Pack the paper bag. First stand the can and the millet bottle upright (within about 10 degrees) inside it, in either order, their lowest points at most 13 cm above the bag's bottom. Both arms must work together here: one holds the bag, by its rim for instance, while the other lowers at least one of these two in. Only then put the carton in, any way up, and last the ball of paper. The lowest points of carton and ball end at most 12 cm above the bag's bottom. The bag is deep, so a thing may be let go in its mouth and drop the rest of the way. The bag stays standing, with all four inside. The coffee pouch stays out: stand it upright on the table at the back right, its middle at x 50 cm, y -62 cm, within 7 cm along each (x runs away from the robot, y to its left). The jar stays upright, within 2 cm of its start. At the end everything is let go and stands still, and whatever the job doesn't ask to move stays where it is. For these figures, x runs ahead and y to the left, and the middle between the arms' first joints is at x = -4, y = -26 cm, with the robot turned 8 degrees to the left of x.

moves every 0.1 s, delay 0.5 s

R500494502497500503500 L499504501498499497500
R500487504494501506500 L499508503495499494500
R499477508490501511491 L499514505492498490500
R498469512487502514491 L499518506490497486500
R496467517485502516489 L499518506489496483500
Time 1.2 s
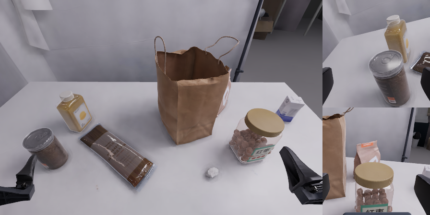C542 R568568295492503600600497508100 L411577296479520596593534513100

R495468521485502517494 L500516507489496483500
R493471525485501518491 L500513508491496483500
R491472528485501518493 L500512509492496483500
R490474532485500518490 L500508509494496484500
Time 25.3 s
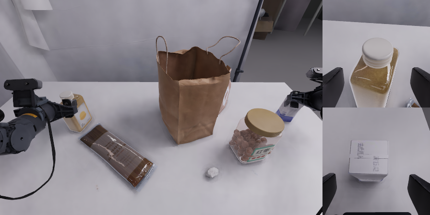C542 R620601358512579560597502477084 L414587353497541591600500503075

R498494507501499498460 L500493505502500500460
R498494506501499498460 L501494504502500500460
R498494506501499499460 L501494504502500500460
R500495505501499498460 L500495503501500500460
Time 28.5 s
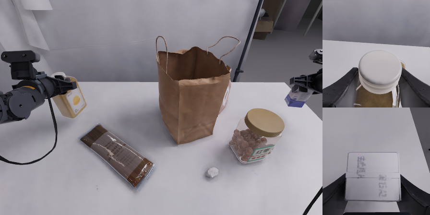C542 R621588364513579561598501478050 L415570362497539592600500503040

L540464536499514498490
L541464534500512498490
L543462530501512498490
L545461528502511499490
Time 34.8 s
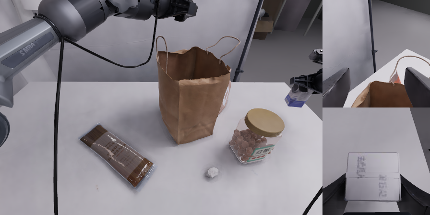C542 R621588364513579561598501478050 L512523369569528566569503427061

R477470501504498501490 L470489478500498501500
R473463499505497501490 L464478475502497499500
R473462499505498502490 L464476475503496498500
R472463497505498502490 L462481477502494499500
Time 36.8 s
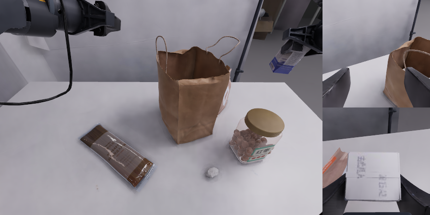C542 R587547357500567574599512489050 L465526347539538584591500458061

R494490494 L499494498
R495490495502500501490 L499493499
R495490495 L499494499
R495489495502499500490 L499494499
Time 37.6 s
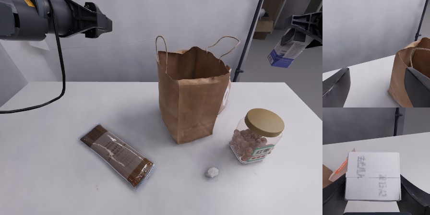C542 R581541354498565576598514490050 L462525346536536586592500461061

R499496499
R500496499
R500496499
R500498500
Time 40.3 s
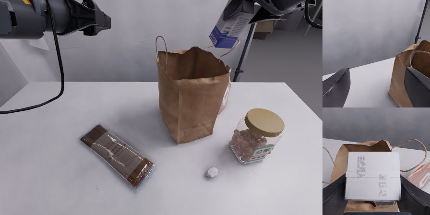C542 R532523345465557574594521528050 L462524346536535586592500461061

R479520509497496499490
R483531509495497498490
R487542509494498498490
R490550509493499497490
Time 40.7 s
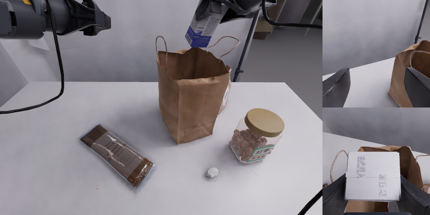C542 R519524349458557571591520537050 L462524346536535586592500461061

R494540507495499498490
R495539506495499498490
R496539506496499499490
R496533505496500499490
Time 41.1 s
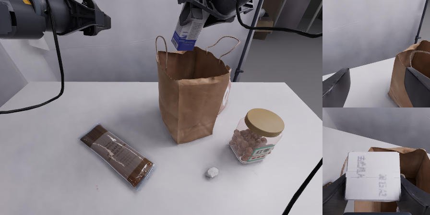C542 R513530351457560567590520540050 L462524346536535586592500461061

R496534505496500499490
R496531504496500499490
R497529504496500499490
R497527504496500499490
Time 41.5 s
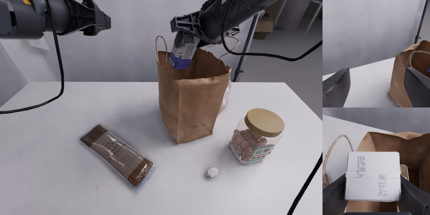C542 R512542352458565563590520539050 L462524346536535586592500461061

R497521503
R498519502
R498517502
R498517502498499500490
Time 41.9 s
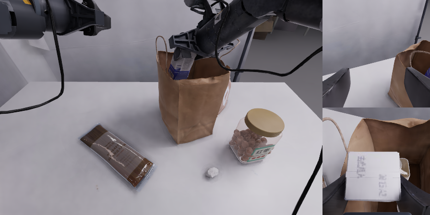C542 R512551354460568561591520538050 L462524346536535586592500461061

R497516501
R498516501
R498517501497500500490
R498514501
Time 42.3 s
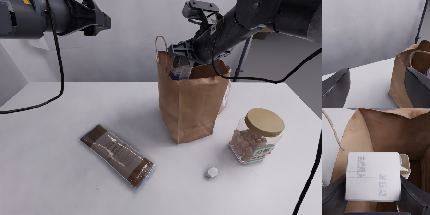C542 R512555354460569560591520537050 L462524346536535586592500461061

R498512501
R498509501
R499508500
R499508500
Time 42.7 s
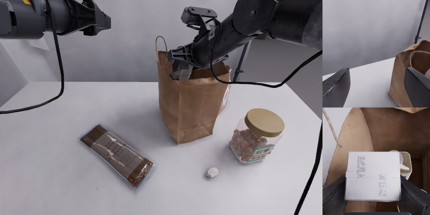C542 R511558354460570559590520538050 L462524346536535586592500461061

R498508500
R499507500
R499505501
R500502500
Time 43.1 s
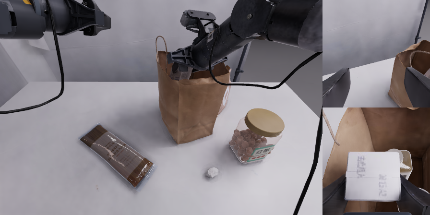C542 R511559354460571559591520537050 L462524346536535586592500461061

hold
hold
hold
hold
R500499500500500500514
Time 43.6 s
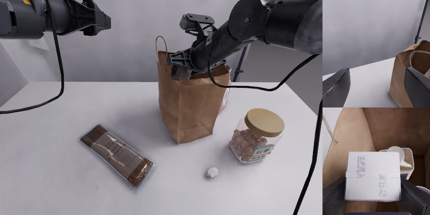C542 R511561354460571558591521537050 L462524346536535586592500461061

R500499500500499500513
R500499500500500500511
hold
R501502499
R501502499
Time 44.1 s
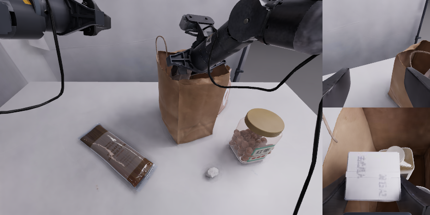C542 R511561354460571558590521537056 L462524346536535586592500461061

R507492491
R513482482
R522472467499499498500
R529468457498499497500
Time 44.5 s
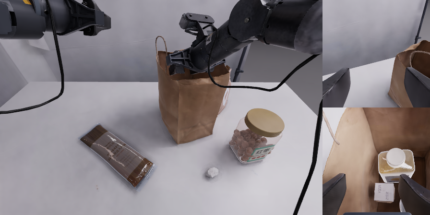C542 R510560354459570558590521538062 L462524346536535586592500461061

R529483453495499495500
R527498454493499493500
R525510456491498491500
R518514470492499493500
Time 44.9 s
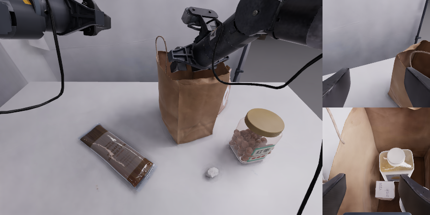C542 R513553350458569559590521539062 L462524346536535586592500461061

R515521472493498492500
R515529471492498491500
R517535466491497490500
R514528473493498492500
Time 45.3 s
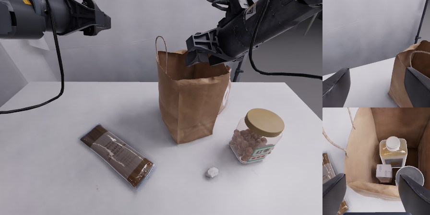C542 R520545335460572556590519539062 L462524346536535586592500461061

R513530475493498491500
R513534475493497491500
R515541471492497490500
R513533477493498492500
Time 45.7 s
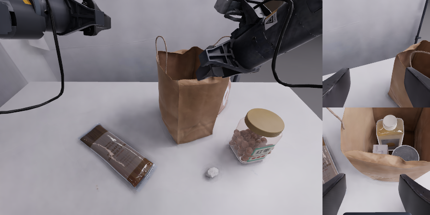C542 R525550326463578551590516540062 L462524346536535586592500461061

R511534480494497492500
R511538481494497492500
R512544479494497491500
R509534485496498493500
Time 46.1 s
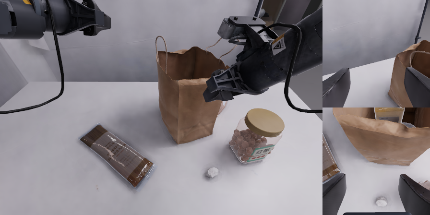C542 R528559318468583545590513541062 L462524346536535586592500461061

R508535488496498494500
R508538488496498494500
R509545486496497493500
R507536489497498494500
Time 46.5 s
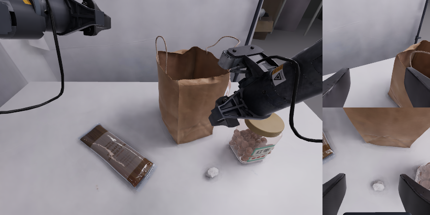C542 R531569311473588539590509543062 L462524346536535586592500461061

R507537491497498495500
R506537492497498495500
R506540491496498495500
R506537491496498495500
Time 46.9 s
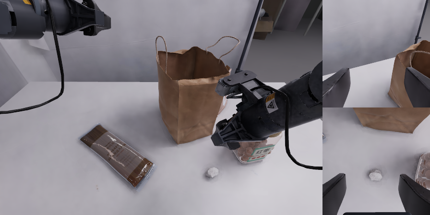C542 R533580307477591535589506545062 L462524346536535586592500461061

R505529493497498495500
R505525494497498496500
R505522495497499496500
R505521495497499496500
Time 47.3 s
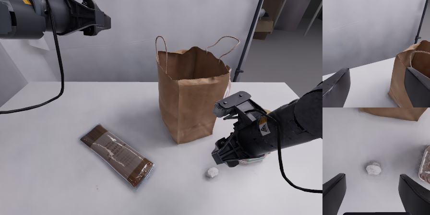C542 R535589304479592533588503547062 L462524346536535586592500461061

R505520494497499497500
R505519494498499497500
R505518494498499497500
R504518494497499497500
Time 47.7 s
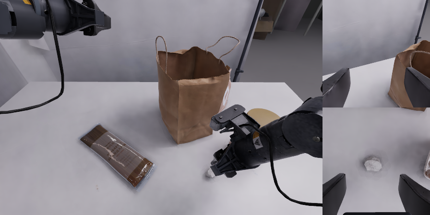C542 R535596303481593531588502548062 L462524346536535586592500461061

R505517494497499497500
R505514495497499497500
R504512495497500497500
R504510495498500497500
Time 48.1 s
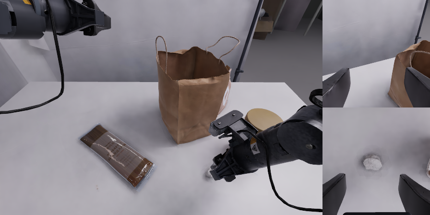C542 R535599302481593531587502549062 L462524346536535586592500461061

R504509495498500497500
R504509496498500497500
R505509496498499498500
R504507496
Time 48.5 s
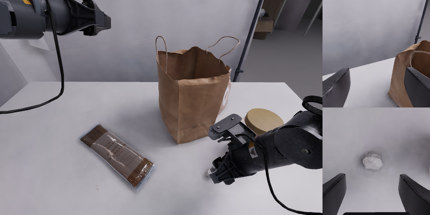C542 R536601302481594530587501549062 L462524346536535586592500461061

R502504497
R501502499
hold
hold
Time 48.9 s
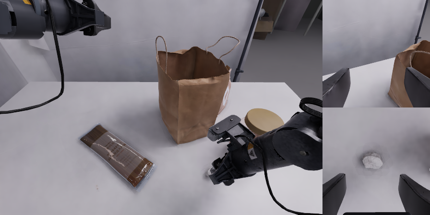C542 R536603301483594529587501549062 L462524346536535586592500461061

hold
hold
R498509503
R496517507
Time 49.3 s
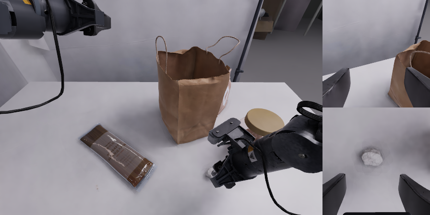C542 R536603301483594529587500550062 L462524346536535586592500461061

R494525509
R493526510
R493523509
R494519508
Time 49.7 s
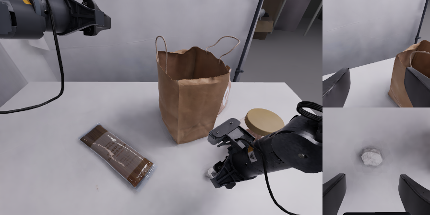C542 R536604301483594529586500550062 L462524346536535586592500461061

R495515507
R496513505
R497510504
R498508503
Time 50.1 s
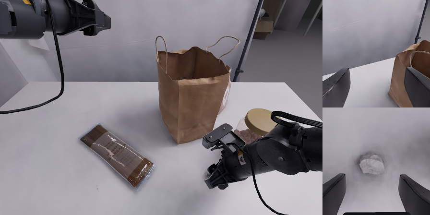C542 R535613304484595528586500550062 L462524346536535586592500461061

R498507503
R498508503
R498508503
R499506502
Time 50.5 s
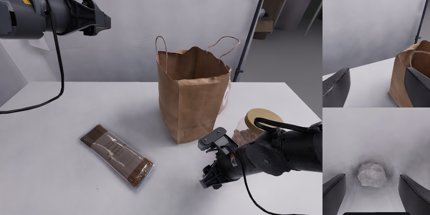C542 R533618306483594528587501550062 L462524346536535586592500461061

R499503501
hold
R500500500500500499460
R500500500500500499460
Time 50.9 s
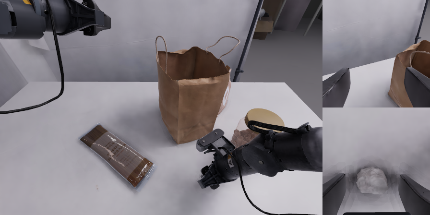C542 R533620306483594528587501550062 L462524346536535586592500461061

R500500499500500499468
R500500499500500500488
R500500499500500500491
R500500500500499500491
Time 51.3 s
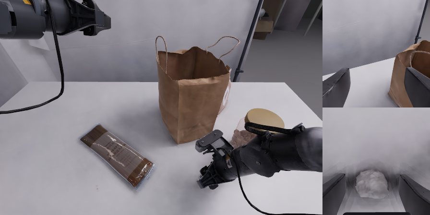C542 R533621307483594529587500549038 L462524346536535586592500461061

R499500499499500500491
hold
hold
hold
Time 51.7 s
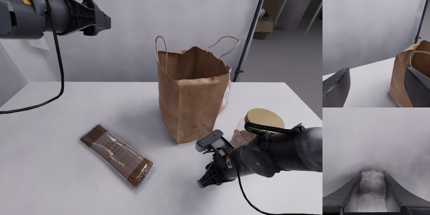C542 R533621307484594529587500549025 L462524346536535586592500461061

hold
hold
hold
hold
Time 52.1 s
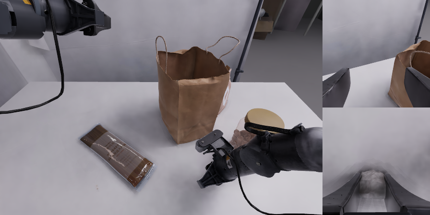C542 R533621307484594529587500549025 L462524346536535586592500461061

hold
hold
R500485502
R499471502
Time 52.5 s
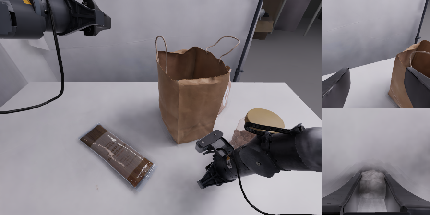C542 R533621306484595528587500549025 L462524346536535586592500461061

R497450506503500502490
R495436510505500504490
R493430515508500506490
R492430519510500507490
R492430519512500508490
R494429518513499509490
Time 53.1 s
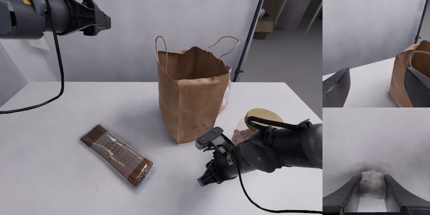C542 R532614307484595528587500550025 L462524346536535586592500461061

R497427514514499509490
R499426510514499509490
R500426509514499508490
R501426510514499508490
